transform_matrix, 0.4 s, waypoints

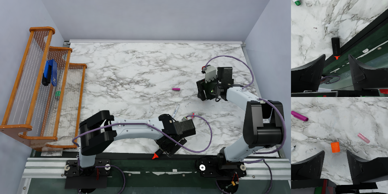R 362 -264 45, 56 27 -78, 42 -91 -1, 64. L 80 -40 50, 12 -13 -98, -75 -66 0, 64. Camera -165 39 951, 49 0 -87, 0 -100 0
right matrix: 0.712 0.423 0.560 0.362 0.324 -0.906 0.273 -0.264 0.623 -0.013 -0.782 0.045; gripper: 0.064
left matrix: 0.646 -0.754 0.119 0.080 -0.742 -0.657 -0.133 -0.040 0.179 -0.003 -0.984 0.050; gripper: 0.064

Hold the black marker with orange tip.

right matrix: 0.696 0.423 0.580 0.372 0.323 -0.906 0.273 -0.264 0.641 -0.002 -0.767 0.054; gripper: 0.063
left matrix: 0.647 -0.753 0.117 0.079 -0.742 -0.657 -0.131 -0.040 0.176 -0.002 -0.984 0.051
